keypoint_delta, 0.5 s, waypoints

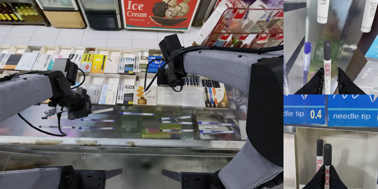R 107 524 322, -4 96 29, 100 6 -4, 8. L -213 531 197, 9 99 8, -19 -6 98, 21. Camera 558, 0 89 45, 100 0 0

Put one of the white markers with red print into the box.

R500510500507502495498500496 L498513502502503479499498488
